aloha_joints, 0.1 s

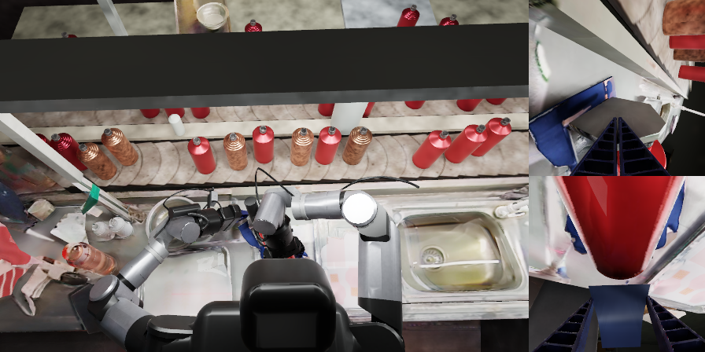R joints -104 -32 98 -93 -117 78 -39, 227 -61 124, -34 -16 -93, 42 -91 0, 60. L joints -30 52 -38 -97 89 37 46, 426 69 92, 39 -71 -59, 25 -53 81, 5. Camera 28 -1 1258, 42 1 -91, -2 -100 -2
[-0.526, 0.910, -0.659, -1.693, 1.555, 0.639, 0.802, 0.04, -1.812, -0.553, 1.713, -1.619, -2.043, 1.358, -0.687, 0.58]

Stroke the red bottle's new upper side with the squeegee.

[-0.538, 0.887, -0.674, -1.675, 1.533, 0.631, 0.795, 0.04, -1.812, -0.553, 1.713, -1.619, -2.043, 1.358, -0.687, 0.19]
